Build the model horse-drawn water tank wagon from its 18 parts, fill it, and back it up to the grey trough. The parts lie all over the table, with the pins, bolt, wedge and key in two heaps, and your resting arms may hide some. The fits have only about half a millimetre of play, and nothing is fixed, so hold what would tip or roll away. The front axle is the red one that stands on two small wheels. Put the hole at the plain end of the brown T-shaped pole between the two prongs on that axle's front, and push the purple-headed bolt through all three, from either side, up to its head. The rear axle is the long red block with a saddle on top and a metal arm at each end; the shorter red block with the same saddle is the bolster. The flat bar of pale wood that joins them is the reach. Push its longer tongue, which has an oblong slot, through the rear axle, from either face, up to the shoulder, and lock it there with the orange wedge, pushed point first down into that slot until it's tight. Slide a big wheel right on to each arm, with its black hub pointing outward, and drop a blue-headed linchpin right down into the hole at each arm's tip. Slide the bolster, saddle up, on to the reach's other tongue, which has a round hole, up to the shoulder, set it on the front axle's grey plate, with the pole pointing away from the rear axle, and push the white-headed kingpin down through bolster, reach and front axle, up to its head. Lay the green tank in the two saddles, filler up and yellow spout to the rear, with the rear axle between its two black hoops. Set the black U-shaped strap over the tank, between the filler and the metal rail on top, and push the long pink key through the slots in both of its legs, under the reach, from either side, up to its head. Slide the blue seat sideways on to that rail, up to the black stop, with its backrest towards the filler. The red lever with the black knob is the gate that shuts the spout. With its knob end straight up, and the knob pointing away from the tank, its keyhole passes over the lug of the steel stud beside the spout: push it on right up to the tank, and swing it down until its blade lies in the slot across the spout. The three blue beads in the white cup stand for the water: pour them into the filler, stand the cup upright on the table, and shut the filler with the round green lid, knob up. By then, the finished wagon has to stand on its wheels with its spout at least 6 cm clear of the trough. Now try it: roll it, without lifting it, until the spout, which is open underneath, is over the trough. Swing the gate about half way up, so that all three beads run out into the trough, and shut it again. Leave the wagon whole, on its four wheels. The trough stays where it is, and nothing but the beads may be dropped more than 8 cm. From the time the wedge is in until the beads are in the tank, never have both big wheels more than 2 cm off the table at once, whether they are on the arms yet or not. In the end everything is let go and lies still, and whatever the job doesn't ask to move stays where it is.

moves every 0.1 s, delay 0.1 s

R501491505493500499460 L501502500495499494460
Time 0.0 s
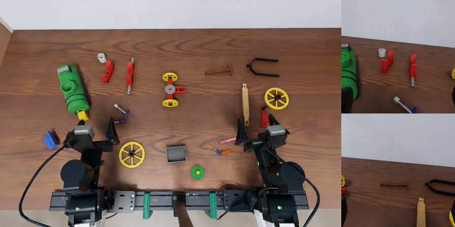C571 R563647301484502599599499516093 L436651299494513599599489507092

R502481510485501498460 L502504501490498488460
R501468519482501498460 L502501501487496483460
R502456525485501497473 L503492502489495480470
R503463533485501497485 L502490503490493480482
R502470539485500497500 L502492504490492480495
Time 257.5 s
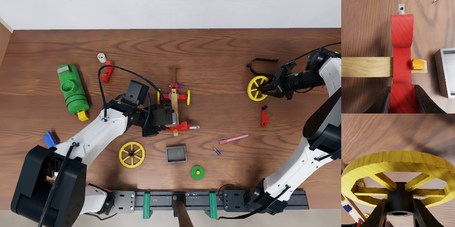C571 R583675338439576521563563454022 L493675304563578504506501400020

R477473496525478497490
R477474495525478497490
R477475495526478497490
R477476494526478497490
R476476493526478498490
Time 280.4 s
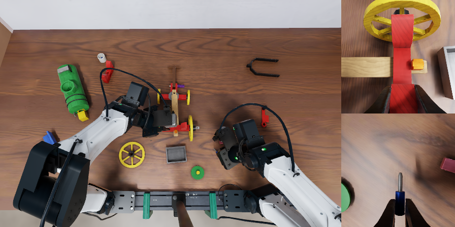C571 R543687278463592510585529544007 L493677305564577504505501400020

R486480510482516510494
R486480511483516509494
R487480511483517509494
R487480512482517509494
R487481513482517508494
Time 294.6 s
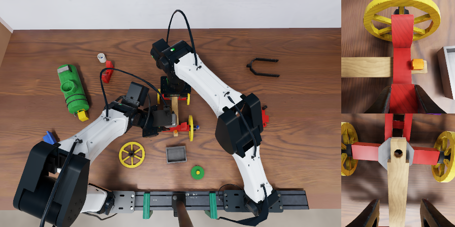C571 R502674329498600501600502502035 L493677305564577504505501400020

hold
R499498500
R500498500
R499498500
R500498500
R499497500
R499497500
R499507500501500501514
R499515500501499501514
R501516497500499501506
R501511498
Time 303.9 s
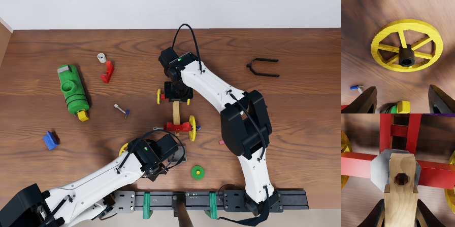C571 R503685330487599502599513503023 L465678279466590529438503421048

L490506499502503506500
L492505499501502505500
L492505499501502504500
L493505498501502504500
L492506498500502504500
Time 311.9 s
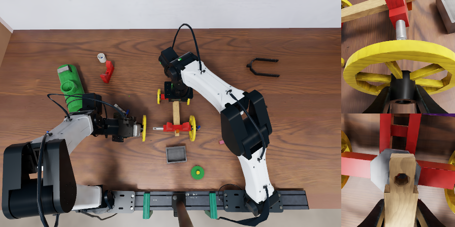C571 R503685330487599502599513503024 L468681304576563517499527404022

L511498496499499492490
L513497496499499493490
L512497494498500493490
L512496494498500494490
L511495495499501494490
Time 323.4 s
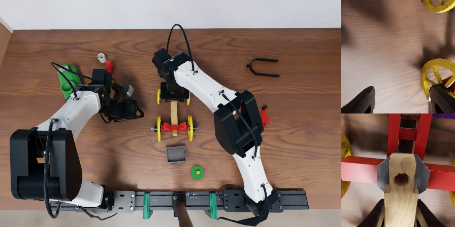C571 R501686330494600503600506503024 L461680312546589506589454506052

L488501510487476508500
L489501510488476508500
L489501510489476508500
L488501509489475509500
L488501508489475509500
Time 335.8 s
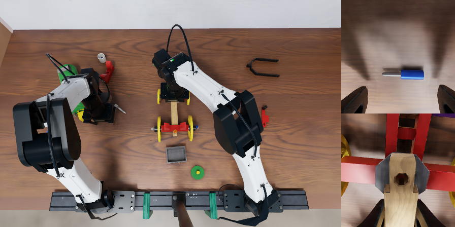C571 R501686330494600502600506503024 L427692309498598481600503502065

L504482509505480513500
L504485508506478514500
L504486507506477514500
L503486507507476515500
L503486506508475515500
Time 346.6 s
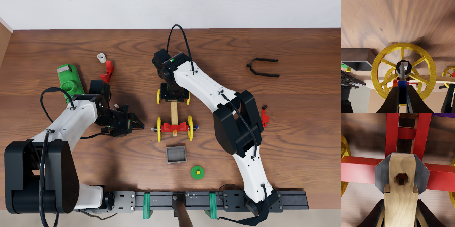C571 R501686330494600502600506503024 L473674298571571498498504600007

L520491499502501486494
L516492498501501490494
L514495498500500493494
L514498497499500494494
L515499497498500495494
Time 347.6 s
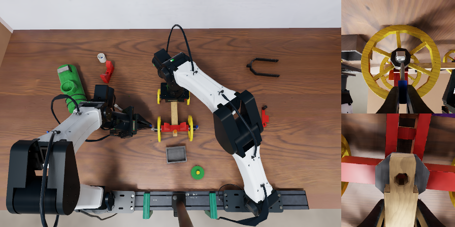C571 R501686330494600502600506503024 L478674299578563502498500600007

L508497496498501497494
L507496497498501497494
L507496497498501497494
L506497498498501498494
L504498498
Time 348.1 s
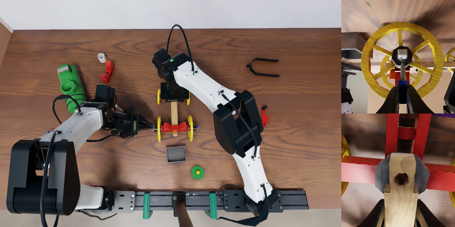C571 R501686330494600502600506503024 L480674298579562501498501600007

L502499500
hold
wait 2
L498502502
L497504504499500499494
L497504504
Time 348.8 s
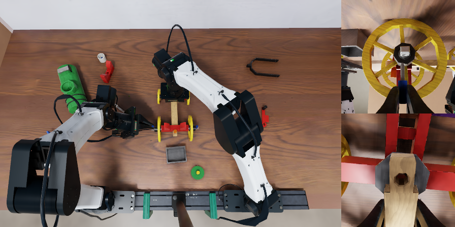C571 R501686330494600502600506503024 L480674298579561499499503600007

L497502504
L498499505
L498498505
L498498505
L498498505
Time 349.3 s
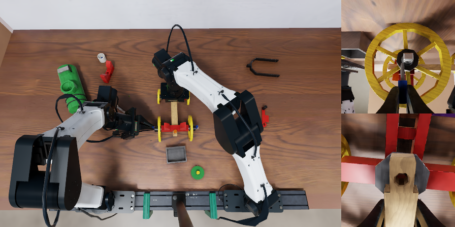C571 R501686330494600502600506503024 L480675298579561498499504600007

L498498505
L498499503
L498500502
hold
hold
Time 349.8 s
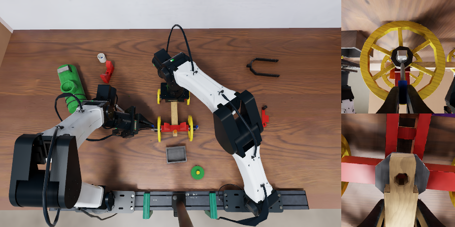C571 R501686330494600502600506503024 L480675299580560499500502600007

hold
L499502500
L500503500
L500504500
L500505499
L500505499
L500505499
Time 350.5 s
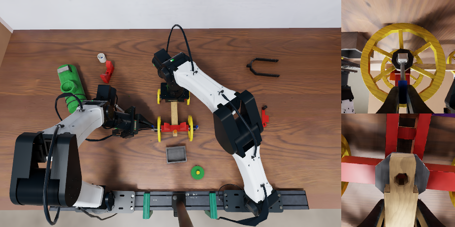C571 R501686330494600502600506503024 L480675299580560498499503600007

L500505499
L500504498
L500504498
L500504498
L500504498
L500504498
L500504497
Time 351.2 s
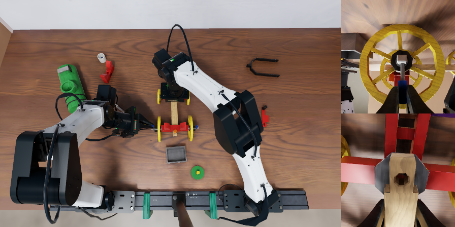C571 R501686330494600502600506502024 L480676299580560499499503600007

L500504497
L499504497
L499504497
L499504497
L500504497
L499504497
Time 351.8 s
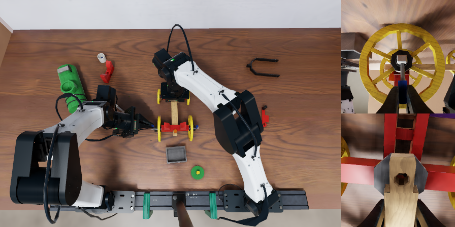C571 R501686330494600502600506502024 L480676299581559499499502600007

L499504498
L499504498
L501502499
L502501500499501501494
L502501500
L502502500
L502502500498501502494
L502503500
L500503501
L499503501498500502494
L499502502
L499502502
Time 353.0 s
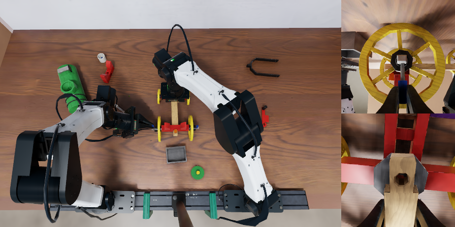C571 R501686330494600502600505503024 L480676299581558499499503600007

L498502502
L497502502
L497502502
L497502502
L498502502
L500503501500501503494
L500503501500501503494
L500503501499501503494
L500503500499501503494
L500503501499501503494
L500503501499501503494
L500503501499501503494
L500503501499501503494
L500503501499501503494
L500503501499501503494
L500503501499501503494
L500503501499501503494
L500503501499501503494
L500503501499501503494
L500503501499501503494
L500503501499501503494
L500503501499501503494
L500503501499501503494
L500498500500501502494
L500493500500500501494
L500490501501500503494
L500487501501500505494
L501486502502500504494
R503500502 L502485504503500502494
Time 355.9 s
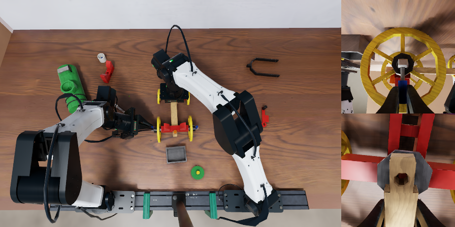C571 R500686329495600502600505504024 L479676298579562498498506600007

R503500503 L503485506504500500494
R503500502 L503485506503500499494
R502500502 L503485505503500499494
R502499502 L503485505504500499494
R502500501 L503486506504501499494
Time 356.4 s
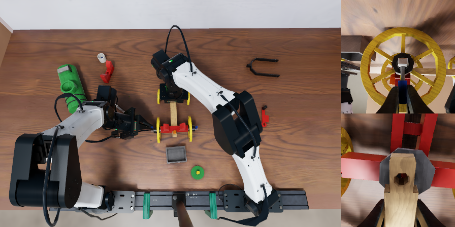C571 R500686329495600502600505504024 L479676298578563498498505600007

R501500502 L503489506503501499494
L502494504
L501497501
L501498500
L501498500
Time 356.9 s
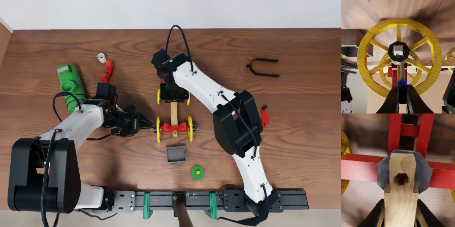C571 R501686329495600502600505503024 L480673299578562499499503600007

hold
L499502499502500498494
L498504498503499498494
L497506495503499498494
L497508492
L497509491500499498494
L497508493
L497506493
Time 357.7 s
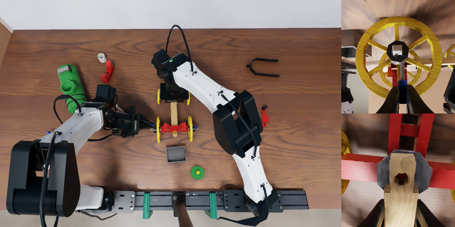C571 R501686329495600502600505503024 L480673299579561502499499600007

L496505494
L496506495
L496506495
L497506496
L497505497
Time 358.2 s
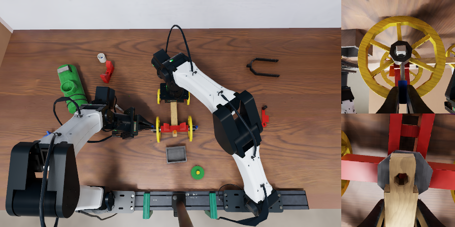C571 R500686329494600502600505503024 L480674298581559502498499600007

L498504498
L498505499
L498505499
L498505499
L498506499
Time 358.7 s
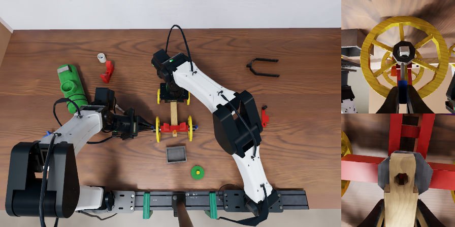C571 R500686330494600502600506503024 L480674297581559502498499600007

L498507499
L498508499
L498509499
L498510499
L498510499498500503494
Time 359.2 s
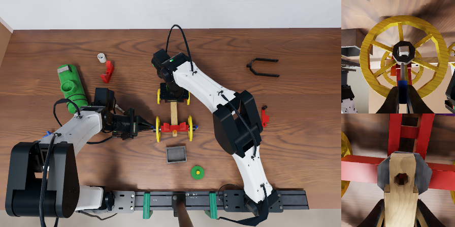C571 R501686330494600502600505503024 L480674298582558503498497600007

L498510498498500503494
L498510498498500503494
L498510498498500503494
L498511498497500503494
L498510498497500503494
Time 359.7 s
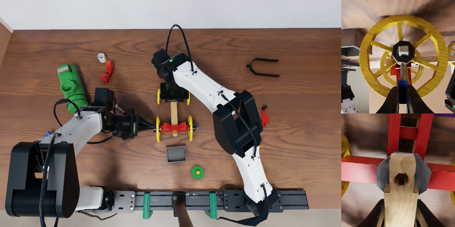C571 R501686330495600502600505503024 L480674298582557503498497600007

L498510498497500503494
L497510498498500504494
L497510498498500504494
L497510498498500504494
L497510498498500504494
L497510498498500504494
L497510498498500504494
L497510498497500504494
L497510498497500504494
L498502499499500502494
L499494501500500501494
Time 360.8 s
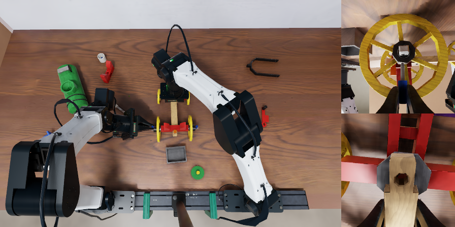C571 R501686330495600502600505503024 L480674298582557503498497600007

L497494502497500503494
L495495505495500505494
L497494509499500504494
L501489513503501500494
L503486512504501497494
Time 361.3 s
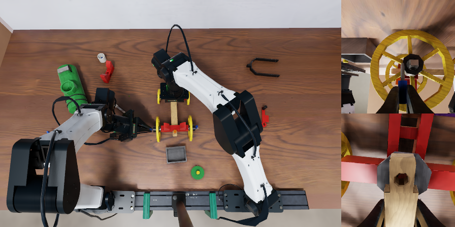C571 R501686330495600502600505503024 L478676296577564499498505600007

L505484512504501495494
L506484511504500494494
L506483510503500494494
L506485508502500494494
L505488506502500495494
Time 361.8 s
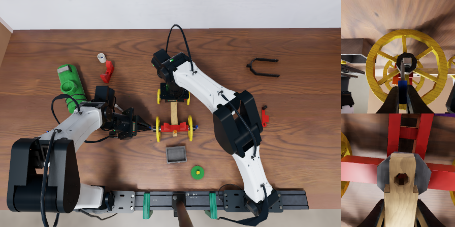C571 R501686330495600502600505503024 L478674298577563500498503600007

L503493503501500496494
L502496500
L501498500
hold
hold
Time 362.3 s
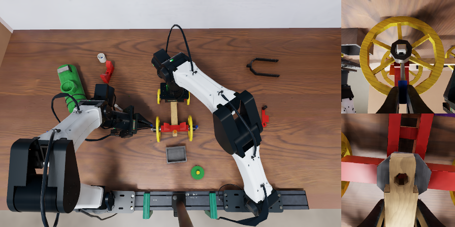C571 R501686330495600502600505503024 L479673299580560500499502600007

hold
L499503500
L499506500500499499494
L499507499
L499508497
L499510494498499499494
L499510494
L500510492496500499494
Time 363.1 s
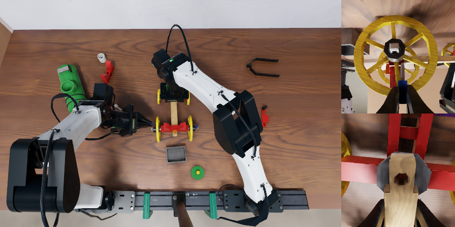C571 R501686330495600502600505503024 L479673300580560502498499600007

L500509492496500499494
L500509492496500500494
L500508493497500500494
L500507494
L500505496
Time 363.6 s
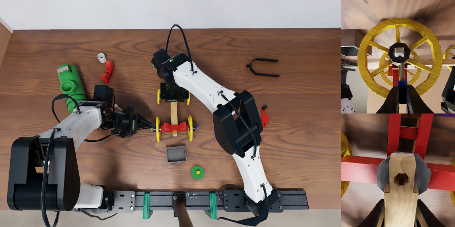C571 R501686330495600502600505503024 L479674299581559501498502600007

L500503498
hold
hold
L500501500
L500502500
L500503500
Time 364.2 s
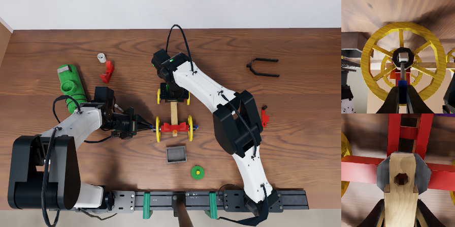C571 R501686330495600502600505503024 L479675298581559501498502600007

L500504500
L500504500
L500504499
L499504499
L499503499
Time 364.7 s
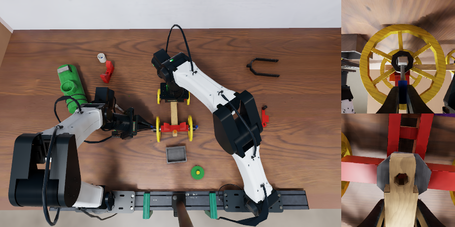C571 R501686330495600502600505503024 L479676298581558501498502600007

L499503499
L499503499
L499503499
L499502499
L499502499
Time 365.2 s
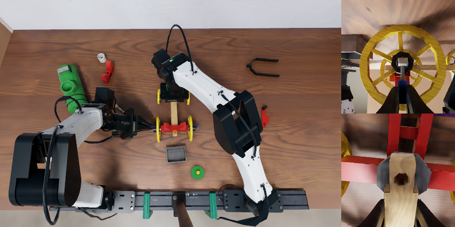C571 R501686330494600502600505503024 L479676298581558501498502600007

L499502499
L499502499
L499502499
L499502499
L499502500
L499502500
L499502500
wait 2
L501502499
L502503499501501501494
L503504499
L503504499501500501494
L502504500
L502504500
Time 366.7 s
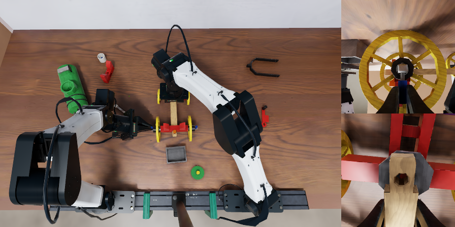C571 R500686330494600502600506503024 L479678298581558502497501600007

L502505499
L501507499
L501507499
L501508498499500503494
L500508498498500503494
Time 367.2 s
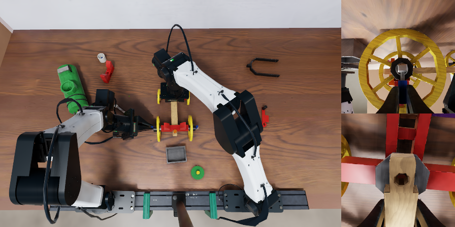C571 R501686330495600502600505503024 L479678299582557503497499600007

L500508498498500503494
L500508498498501503494
L500508497498501503494
L500508498499501503494
L500508498499501504494
L500508497498501504494
L500508498499501504494
L500508498499501504494
L500508498499501503494
L500508498499501504494
L500508497499501504494
L500508498499501504494
L500508498499501504514
L500508498499501504510
L500507498499501503506
L504497501
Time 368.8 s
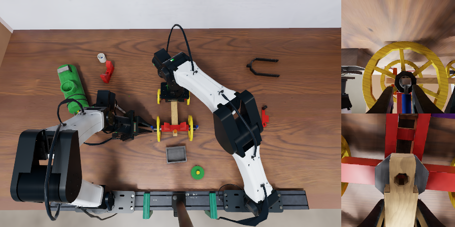C571 R501686330495600502600505503024 L478682297578563501497502600017

L505493502502500497500
L505492502501500496500
L503493501500500496500
L503493501500500497500
L502494501
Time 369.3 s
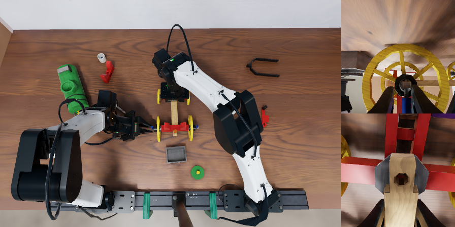C571 R501686330495600502600505503024 L479681298579562501497501600017

L501495502
L498493504502499498500
L494491506503499499500
L495496505503499502500
L496500506503500506500
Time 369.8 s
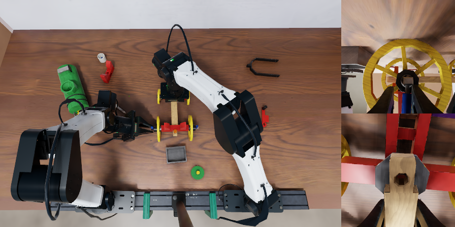C571 R501686330494600502600505503024 L479680297580560501497502600017

L496502506503500507500
L495505505503500509500
L496507506503500510500
L497507505502500510500
L496506506502499509500
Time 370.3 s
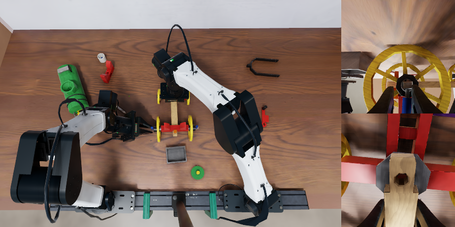C571 R501686330494600502600505503024 L479682297576565501498502600017

L496507506502499509500
L496506506502499508500
L496504505502499506500
L496502505502499505500
L497501505502500504500
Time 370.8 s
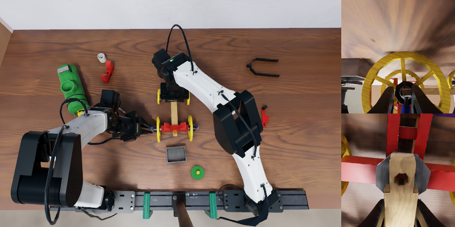C571 R501686330494600502600505503024 L478683297573569501497502600017

L497501505502500503500
L498500505503500503500
L499499505
L500498504
L500498503
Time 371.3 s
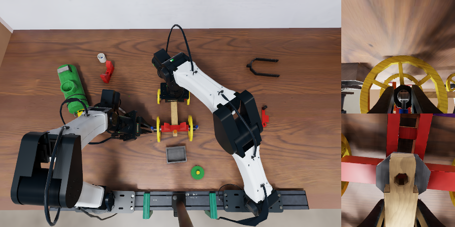C571 R501686330494600502600505503024 L478684298570571502497500600017

hold
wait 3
L502500500
L504500499
L505500499
L504500498
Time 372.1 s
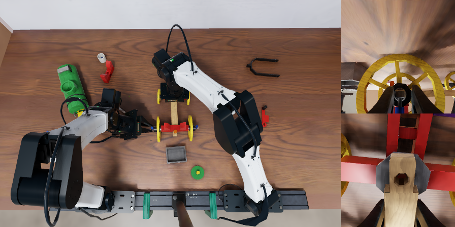C571 R501686330495600502600505503024 L479683299570571503497498600017

L503501498
L503502497
L503502497
L503502497
L503502497
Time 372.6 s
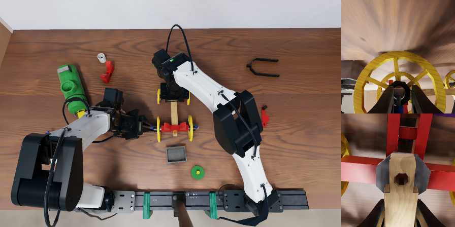C571 R501686330494600502600505503024 L480683299569572503497499600017

L504502497
L504502497
L504502496
L503502496
L503502496
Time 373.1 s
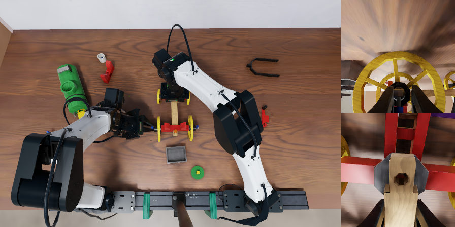C571 R501686330495600502600505503024 L480683300569572504496499600017

L503502496
L503502496
L503501496
L503502495
L502501495
L502501496
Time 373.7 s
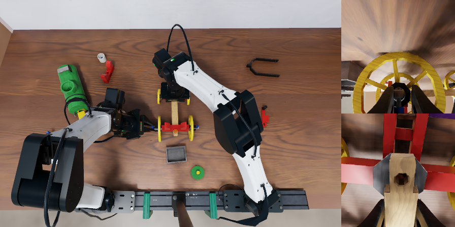C571 R501686330495600502600505503024 L481683300569572504497497600017

L499501497
L499501497
L498502497
L498502498
L499501498
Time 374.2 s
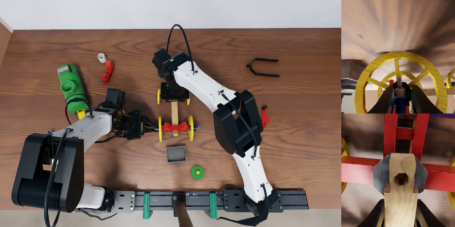C571 R501686330495600502600505503024 L481683299570571503497498600017

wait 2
R501501500499501500490 L492500500
R502502500498501499490 L487499501
R502503501 L481494502
R502503502498501499490 L477489505504501501500
R501502504 L476484512509504502500
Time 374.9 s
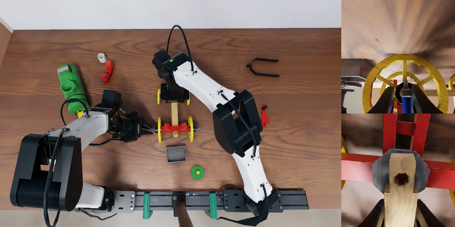C571 R501687329495600500600505503024 L477683296571571499495506600017

R501501506 L477480519515506503500
R501501505 L479482529522510505500
R502501505 L481488532525513508500
R502501505 L481493533525515510500
R501501504 L480497533524516512500
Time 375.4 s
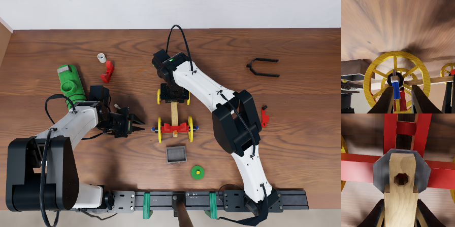C571 R501687329495600500600505503024 L470678301569572505505488599017

R500501503 L479500533524516513500
R501501502 L478503531523516514500
L477504531522516515500
L476503533522517515500
L475503535522517516500
